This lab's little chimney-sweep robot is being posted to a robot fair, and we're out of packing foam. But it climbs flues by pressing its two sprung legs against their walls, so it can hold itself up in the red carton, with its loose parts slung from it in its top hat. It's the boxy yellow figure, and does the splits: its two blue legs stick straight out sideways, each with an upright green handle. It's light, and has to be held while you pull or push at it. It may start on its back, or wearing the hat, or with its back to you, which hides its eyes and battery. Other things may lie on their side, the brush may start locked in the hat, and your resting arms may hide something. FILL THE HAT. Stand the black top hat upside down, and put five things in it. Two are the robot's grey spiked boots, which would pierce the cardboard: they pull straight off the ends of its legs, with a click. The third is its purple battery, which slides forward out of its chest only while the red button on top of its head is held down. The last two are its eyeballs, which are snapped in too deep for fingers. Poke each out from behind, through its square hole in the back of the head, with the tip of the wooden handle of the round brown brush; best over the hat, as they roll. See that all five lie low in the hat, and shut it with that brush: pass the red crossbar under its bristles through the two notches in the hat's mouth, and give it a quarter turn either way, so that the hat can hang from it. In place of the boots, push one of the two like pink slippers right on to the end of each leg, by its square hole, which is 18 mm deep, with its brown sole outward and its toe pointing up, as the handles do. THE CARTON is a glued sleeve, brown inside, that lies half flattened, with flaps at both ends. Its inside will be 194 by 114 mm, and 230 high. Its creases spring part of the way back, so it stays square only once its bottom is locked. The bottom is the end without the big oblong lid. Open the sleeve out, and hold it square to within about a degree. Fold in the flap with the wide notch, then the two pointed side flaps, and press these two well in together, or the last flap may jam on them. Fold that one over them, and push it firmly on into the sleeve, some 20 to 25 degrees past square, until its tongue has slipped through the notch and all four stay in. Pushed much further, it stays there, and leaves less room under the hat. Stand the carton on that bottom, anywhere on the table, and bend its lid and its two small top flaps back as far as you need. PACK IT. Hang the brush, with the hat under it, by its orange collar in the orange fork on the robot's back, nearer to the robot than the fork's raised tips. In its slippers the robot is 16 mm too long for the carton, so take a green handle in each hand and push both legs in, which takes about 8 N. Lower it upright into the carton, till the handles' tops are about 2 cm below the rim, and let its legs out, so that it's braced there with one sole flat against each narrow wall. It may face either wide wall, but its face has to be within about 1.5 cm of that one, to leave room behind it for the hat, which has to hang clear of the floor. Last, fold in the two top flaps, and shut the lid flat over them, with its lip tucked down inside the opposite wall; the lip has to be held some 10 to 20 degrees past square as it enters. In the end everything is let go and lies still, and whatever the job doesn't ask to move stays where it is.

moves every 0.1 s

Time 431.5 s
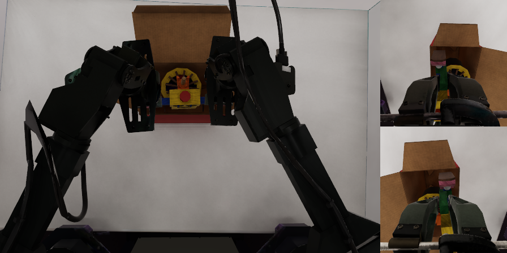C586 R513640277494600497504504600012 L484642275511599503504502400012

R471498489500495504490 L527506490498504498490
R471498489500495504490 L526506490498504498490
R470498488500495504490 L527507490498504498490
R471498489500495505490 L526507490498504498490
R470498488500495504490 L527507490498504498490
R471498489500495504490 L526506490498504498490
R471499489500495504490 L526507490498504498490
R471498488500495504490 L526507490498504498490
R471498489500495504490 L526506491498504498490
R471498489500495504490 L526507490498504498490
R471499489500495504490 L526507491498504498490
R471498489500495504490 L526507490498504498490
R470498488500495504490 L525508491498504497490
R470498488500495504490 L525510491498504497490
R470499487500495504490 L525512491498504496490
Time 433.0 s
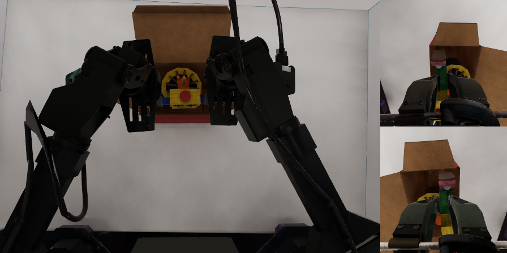C586 R513640278494600497504504600012 L484642275512599503504503400012

R469499487500495505490 L523513491498504496490
R469503486500494505490 L521516491498504497490
R469507486500494504490 L519519491497504498490
R469509486499494504490 L520521490497504499490
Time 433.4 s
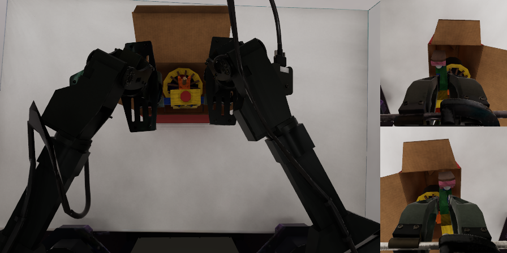C586 R513642278494600497505503600012 L485645276514599504504503400012

R470509485500494504490 L520522490497504498490
R470510485500494504490 L519522490497504498490
R470508485500494505490 L520521490497504499490
R470505485500494505490 L520517490498504498490
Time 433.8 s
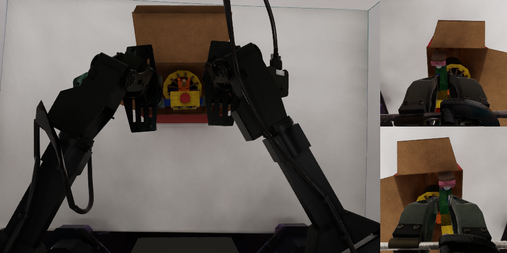C586 R513647278493600496505504600012 L485650275513599503504503400012

R471504485500494504490 L520515491498504498490
R471503485500494504490 L521516490497504498490
R471502485500494504490 L521515490498504498490
R471501485500494504490 L521514490498503498490
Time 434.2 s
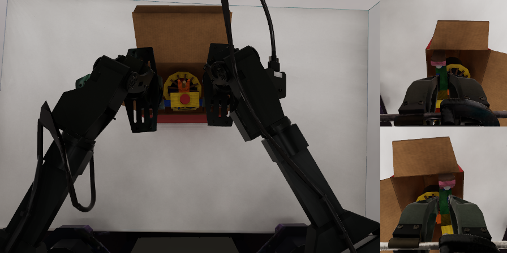C586 R513649278493600496505504600012 L485652275514599503503503400012

R471499486500494504490 L521512490497503498490
R471497486500494504490 L520510490497503499490
R471497485500494504490 L520509490497504499490
R471497486500494504490 L521508491498504498490
R471497486500494504490 L521509490498504498490
R471497486500494504490 L520510490497503499490
R471497485500494504490 L520509491497503499490
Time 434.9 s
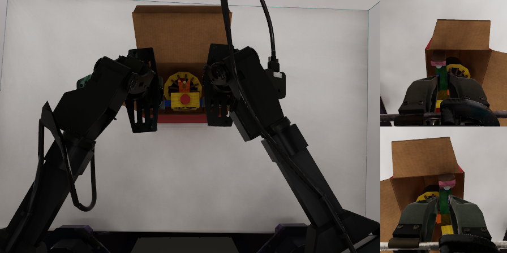C586 R513650278494600496505504600012 L485653275514599503503503400012

R471497485500494504490 L520509490497503499490
R471496485500494504490 L520509490497504499490
R471496486500494504490 L520509490497504499490
R470496485500493504490 L521509490497503499490
R471496486500494504490 L520509490497503499490
R471504485500494504490 L520516491498503499490
R470511485500494504490 L520524490497504499490
R470516485500494505490 L519529491497504499490
R470517485500494504490 L519530491497503498490
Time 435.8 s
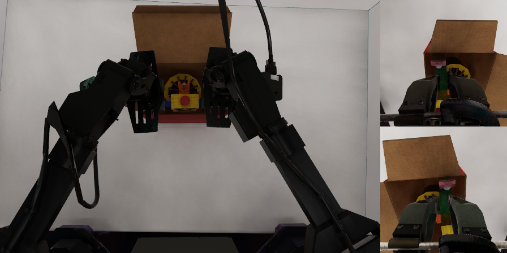C586 R513654277493600496505504600012 L485657275514599503503503400012

R470517485500494504490 L519529492498503498490
R470515485500493504490 L519527492497503498490
R470513485500493504490 L519526491497503499490
R470508485499493504490 L518520491497502499490
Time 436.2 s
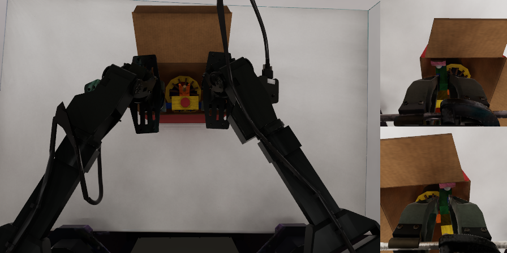C586 R513659277493600497505503600012 L485663275514599503502503400012

R470506485499494504490 L518519491497502499490
R470507485499494504490 L517520491497503499490
R469507485499494504490 L517520492497503499490
R469508485499494504490 L517520492497502499490
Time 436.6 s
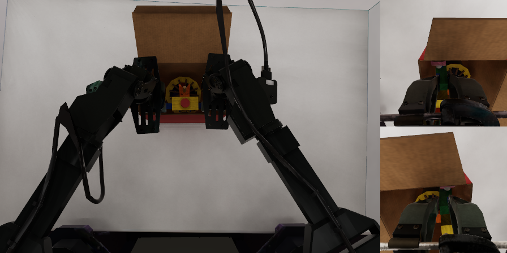C586 R513662277493600497505503600012 L485665276514599504502503400012

R470508485499494504490 L517521491497502499490
R470507485499494504490 L516519491497502499490
R470504485499494504490 L517516491497502499490
R469502485499494504490 L517514492497502499490
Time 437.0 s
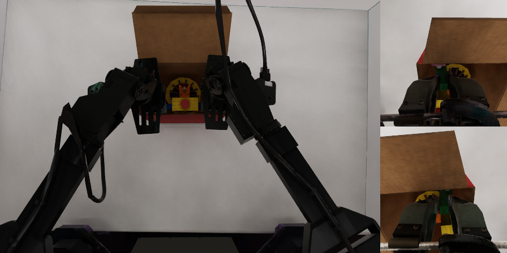C586 R513664277493600498505503600012 L485667275514599504502503400012

R469500485499494504490 L517513491497502499490
R470500485499494504490 L517513491497502499490
R469500485499494504490 L517513492497502499490
R469500485499494504490 L517513491497502499490
R469500485499494504490 L517513491497502499490
R469499485499494504490 L517513491496502499490
R469500485499494504490 L517512491497502499490
R469500485499494504490 L516512491497503499490
R469499485499494504490 L517512492497503499490
R470499485499494504490 L517512491497502499490
R470500485499494504490 L517512491497502499490
R469499485499494504490 L517512491497502499490
R473500486499494504490 L515511492497502499490
R476499487499494504490 L513512492497502499490
R480500488499494504490 L511512493497502499490
R482498489499495504490 L509511494497502499490
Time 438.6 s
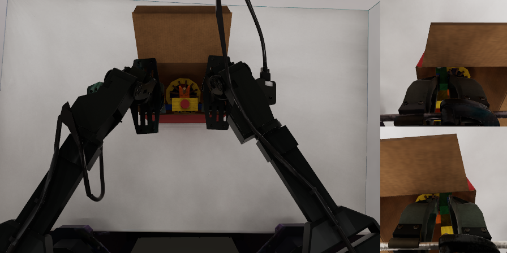C586 R514665277493600497505503600012 L484668275514599503502503400012

R484498490499495503490 L509510495497502499490
R485497490499495503490 L509509495
R488497491500496503490 L507509496
R491496492500496503490 L505509497
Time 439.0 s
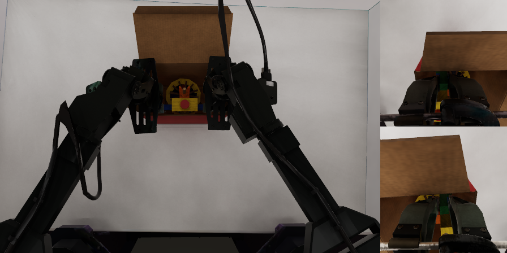C586 R514665277492600496503504600012 L484668275515599502501502400012

R494496494500497503490 L503509498
R495496496500497503490 L502509499
R495496496500498502490 L501509499
R498497497 L499508500498499500490
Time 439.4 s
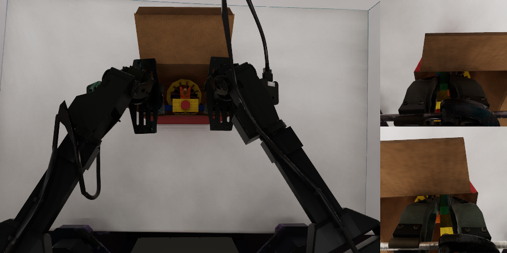C586 R514665276490599496503504600012 L484668275516599502500502400012

R500497499 L497509500
R501496499 L497509501
R500496499 L497508501
R499496499 L497509501
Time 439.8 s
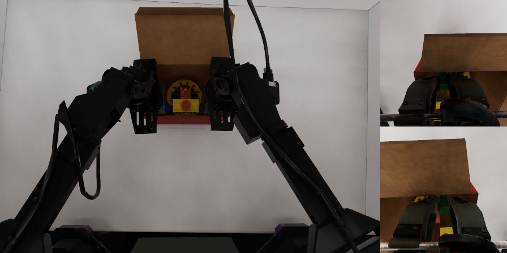C586 R515665276490599496502504600012 L484668275516599502500502400012

R499496499 L497508501
R499496499 L496508501
R499496499 L497508501
R498496499 L496508501
R499496499 L496509501
R499496499 L496508501
R499496499 L496509501
R499496499 L496508501
R499496499 L496508501
R499497499 L496509501
R499497500 L496508501
R498498499 L496508501
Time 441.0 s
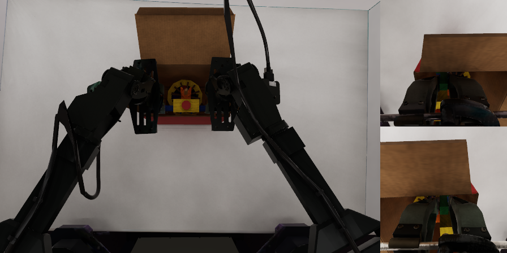C586 R515664276490599496501504600012 L485668275517599501500501400012

R498497500 L495509501
R498498500 L495509501
R498498500 L496508501
R498498500 L495509501
R498497499 L495509501
R498498499 L495509501
R498498500 L495509501
R499498501 L495509501
R499497500 L495508501
R499498500 L495508501
R498498500 L495509501
R498499501 L495507501
R497501502 L495506500
R497503502 L495505499
R496505503 L494504499
R496504502500500500514 L494504499499499502514
R497504502500500500507 L495504499499499502508
R497504502500500500505 L496504499499499501506
R497504502 L499503498
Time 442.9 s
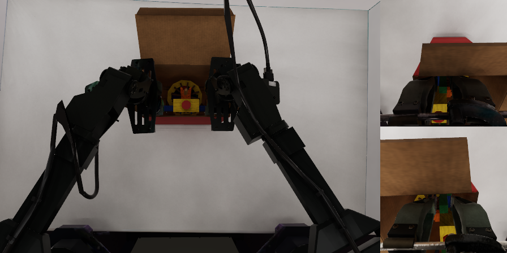C586 R515664276489599496501504600019 L483668275516599502500502400020

R497504502 L500502498
R496504502 L500503498
R497504502 L500502498
R497504501 L499502498
R497504501 L499502497
R497504501 L500503498
R497504501 L499502498
R497504501 L500502498
R497504501 L500502498
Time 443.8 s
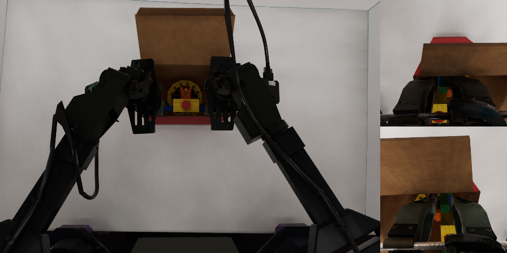C586 R514664277489599496501504600019 L483668275516599502501502400020

R498504500 L500502499
R499503500 L500503498
R499503499 L500503498
L500502499
R499502499 L500503498
R500502500 L500502498
R500502500 L500503498
L500503498
L500502499
L500502499
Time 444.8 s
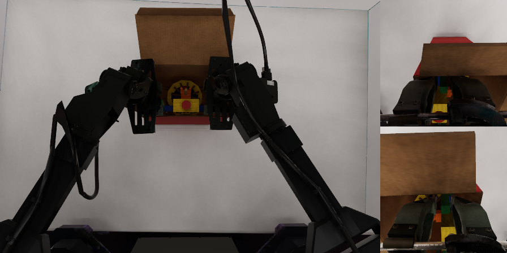C586 R514665277489599496501504600019 L483668275516599502501502400020

L500503498
L500502498
L500503498
L500503498
L499503498
L500502498
L500502498
L499503499
L500502499
L500502499
L500502499
R500488499 L499489499
R500476500 L500477498
R501466499 L500464501
R501460499 L501458502
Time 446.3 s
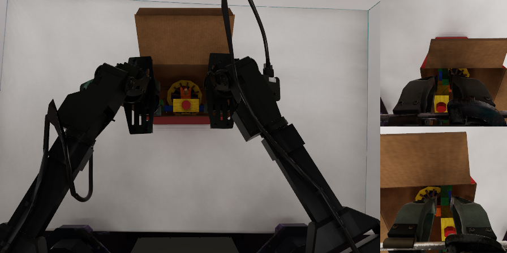C586 R514660277490599494501506600019 L483661274516599500500500400020

R503454500 L498456502
R505451499 L496454502501500498500
R513456502503501507494 L487459506501499492492
R520461504503501512494 L480466508500499486492
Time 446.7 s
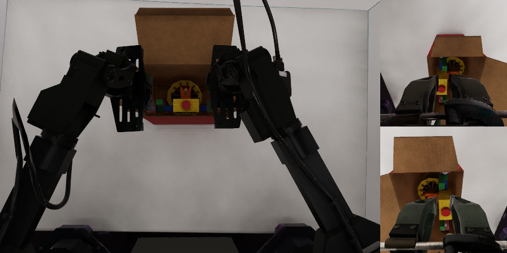C586 R515647276486599495500505600016 L480648275521598499500499400015

R531470509503501518492 L472475512500499480491
R537476510503501521494 L471481512501499477495
R537484508503502522494 L471489509500499477491
R535487505502502522500 L473495506499500477495
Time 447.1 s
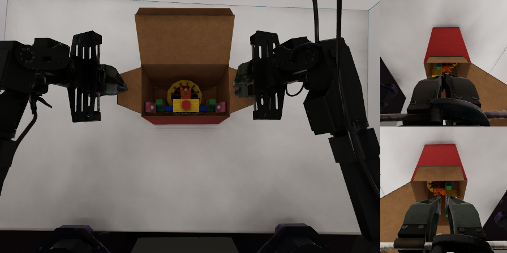C586 R527640280463593498499502600004 L469642279545589500500500400000

R532492503502501522494 L475499503499500477500
R531496502501501522500 L474503502499499476500
R530501500500501522500 L478510501499499476500
R530503498500501523500 L481516500499499476500
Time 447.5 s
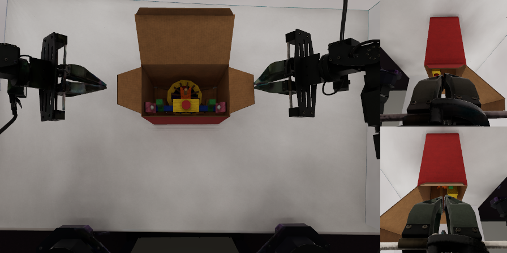C586 R538639282440580499498501600000 L459643280568573501500501400000

R524508498500501521500 L493525499498500479500
R517512498499502518500 L501531499497500482500
R510514498499501515500 L507529500497500485500
R506512498499501510500 L506521501497500490500
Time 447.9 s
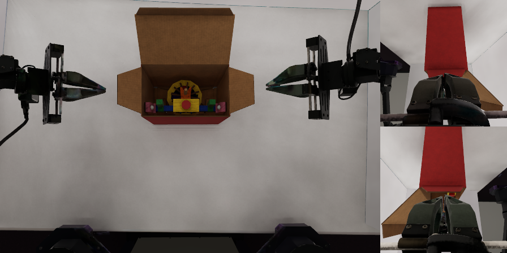C586 R544642281426567500499499600000 L458651279581559501500501400000

R503513498498501508500 L503513501497499495500
R500514498498501507500 L503508501498499497500
R500514499499501507500 L503506500
R501512499499501506500 L503505501
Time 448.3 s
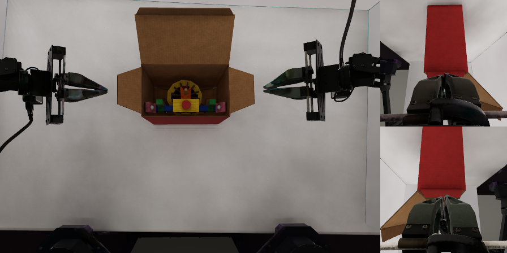C586 R543646281421562499498500600000 L459652279582557501501501400000

R502511499499501506500 L502505501
R502511499499501505500 L502504501
R502510500499501505500 L503505501
R501510499499502505500 L503504500
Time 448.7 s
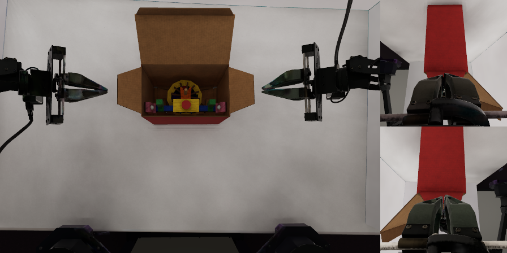C586 R543649281418558499498499600000 L459652279582557501501501400000

R502508499499502504500 L503504500
R502505499499501503500 L502504501
R503503499 L502505501
R502503499 L503504501
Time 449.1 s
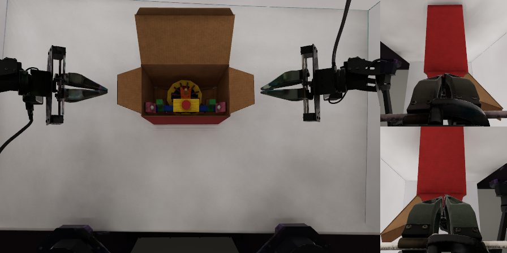C586 R543650281417556499498500600000 L459652279582557501501501400000

R502501500 L503504501
R503501499 L503504501
R503501499 L503504501
R503501499 L503504501
R502501499 L502503500
R502502499 L502502500
R502502500
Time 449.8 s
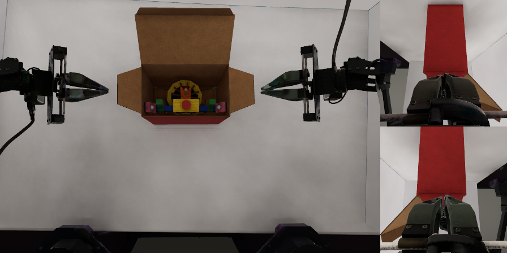C586 R543650281417556499498500600000 L459653280583556501501499400000

R503502500
R502501499
R502501499
R502501499
R503501500
R502501499
R502501499
R503501500
R502501499
R503501500
R502501499
R502501499
R502501499
R502501499
R503501500
R502501499
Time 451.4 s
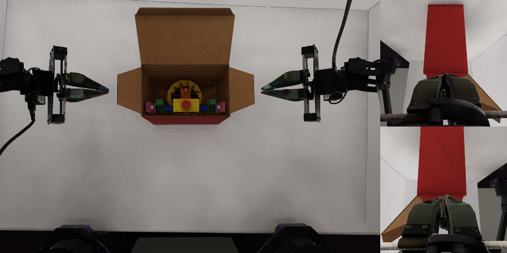C586 R544650281417556499499500600000 L459653280583556501501499400000

hold
hold
hold
R490500499 L510499500
R480499500 L519498500
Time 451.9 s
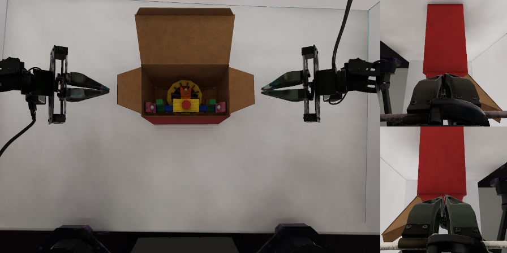C586 R543651281417555500500500600000 L460653280583556501501500400000

R473497500 L526497499
R468494498 L528496498
R471488498 L525489498
R474482499501500499500 L523483498500499502500
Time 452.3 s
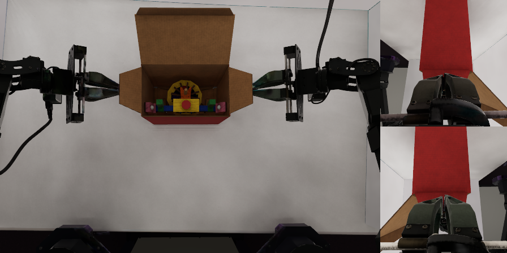C586 R534650281417555498499502600000 L469653280583556499501498400000

R473482499501500494500 L523482499501499507500
R471482501503500489500 L525484500502500511500
R470488501504499483500 L527491501502501516500
R470493501504498480500 L527495500503501519500
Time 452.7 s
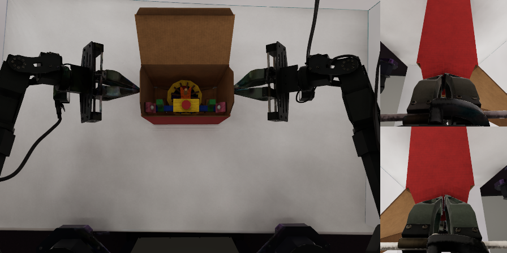C586 R525649281426567498501504600000 L477652279574567498502496400000

R472500501504498479500 L525501500503501520500
R474505501504499478500 L523506500503501521500
R480506501503499482500 L518507501504501518500
R485505501503498487500 L514509500503501515500
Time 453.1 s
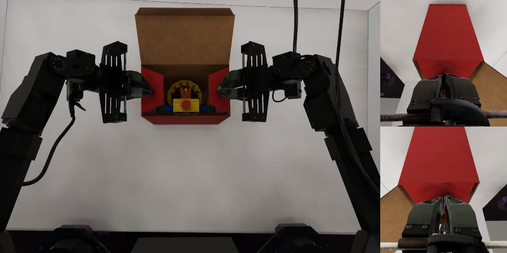C586 R518651281444583498500502600000 L483654279556583499501498400000

R495494503502499493500 L506501500502501509500
R502482503502499497500 L500492501501500504500
R505472500504500500514 L493479503
R508465499506502502505 L488469504500499499500
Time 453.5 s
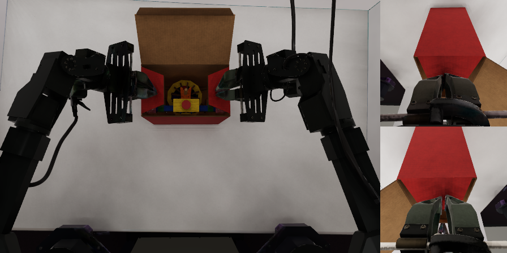C586 R518648280447585498498502600004 L484652279552585498500498400000

R507469501506502502500 L489474504
R504480502504502501500 L491483504
R501488503503501500500 L496488503
R500489503503501500505 L497490503
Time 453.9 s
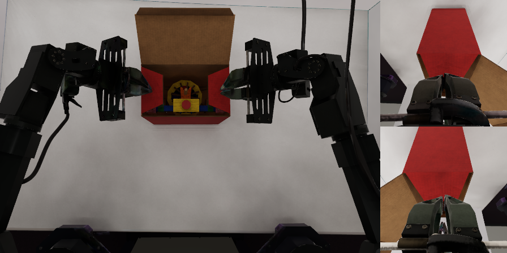C586 R520644280446584500500500600000 L482649279553585497500497400000

R500489503503501500505 L497491503
R500489502503501500500 L498490502
R500489503503501500500 L498490503
R500489503504501500500 L498490503
R500490503503501500500 L497490503502498500500
R500490502503501500500 L497491503
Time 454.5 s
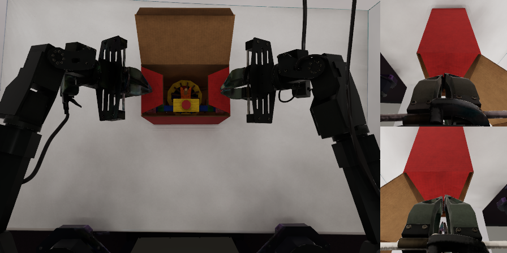C586 R520644280446584501500499600000 L482649279553585497500496400000

R500490502503500500500 L498491503502498500500
R500490502503500500505 L498491503
R500490502503501500500 L498491502
R500490502503501500500 L498491502
R500490502 L498491503503498500500
R500490502 L498492502
R500490502 L497491502
R500491502 L497492501
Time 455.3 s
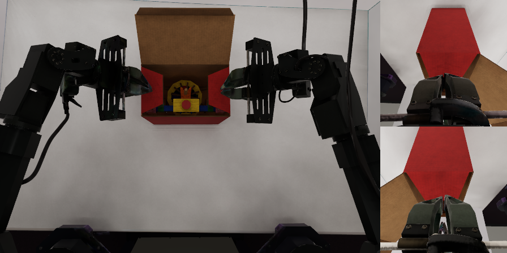C586 R520644280446584501500499600000 L482649279553585497500497400000

R500491502 L498492501
R499492502 L497492502
R499493502 L498492501
R499493502 L498492501
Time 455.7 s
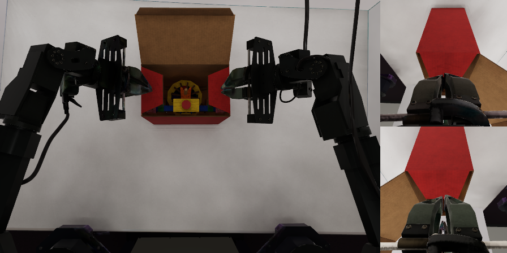C586 R520643280446584502501498600000 L482649279553585498500497400000

R499494501 L498492501
R499497501 L497492501
R499498500 L497492501
L498492501
R499495496507502504505 L490487504498497495514
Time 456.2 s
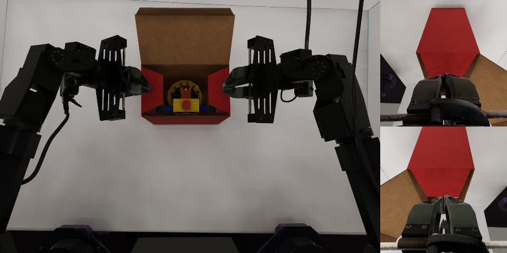C586 R520641280446584504501496600000 L482648279554584497501496400002

R498492491513503508505 L482481508495495490509
R498493486517505510506 L475482514492493486513
R498497485518506509506 L473488516490492484507
R498500485519507507505 L475491516489492483513
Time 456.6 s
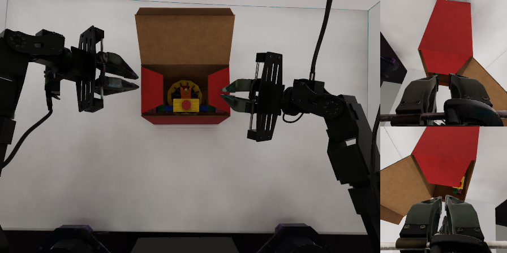C586 R519636276438574526509474596003 L475644282567574493507484401018

R495502484519506506500 L476491515490493482509
R492503482519506505505 L478491516490493482513
R491505482519506503505 L479491516489493482509
R490506482519506501500 L483491518489492482512
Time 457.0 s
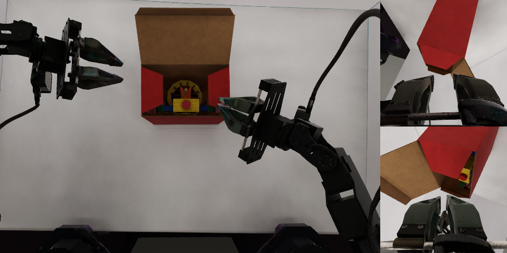C586 R517634270437560549519450585007 L468642287582556490509469405035

R489508482519506500500 L487492519489492483508
R488510482518506498500 L492493521489492483505
R487513482517506496500 L496494522489493483500
R485515482516505493506 L501495524489493482500
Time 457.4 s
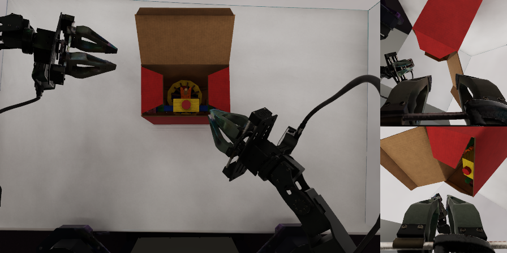C586 R512633264442546567524431568008 L467641294593536491509454412041

R484516482515505491506 L504495526489493483500
R482517483515505488506 L507496527489493483500
R482519483513505486500 L507496527489493482500
R481524483509507484500 L508495528490492483500
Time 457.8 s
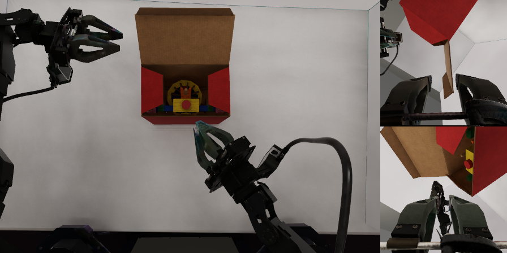C586 R505633258450536579519416551014 L469642303599514495505441420041

R480527483509507481500 L509495527490493483500
R487523489505504486500 L507494517493496489500
R487519491505504486505 L505493507497498495500
R488518494505505485505 L502493503
